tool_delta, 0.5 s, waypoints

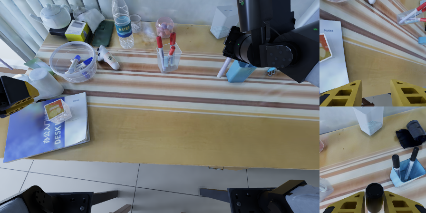R 221 327 351, 19 63 76, 94 10 -32, 16. L -297 329 185, 51 70 51, 74 -65 14, 26. Camera 545, 1 90 43, 100 -1 0

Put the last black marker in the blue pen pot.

R589569504512556481484 L500500500500500500499
